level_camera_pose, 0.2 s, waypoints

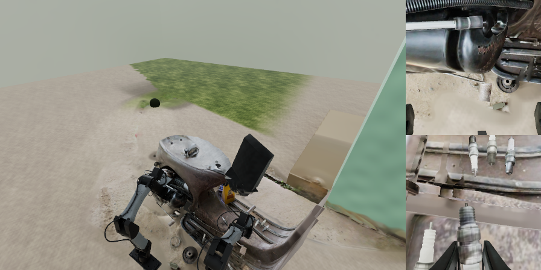R 288 1160 735, 44 76 48, 76 -2 -65, 21. L -247 964 859, 28 88 39, 82 -1 -57, 98. Camera 1273, 0 51 86, 100 0 0
R572790434544576548576498435021 L438741465528588539582499443098

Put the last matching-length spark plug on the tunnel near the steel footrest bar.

R570796432538579547578499438006
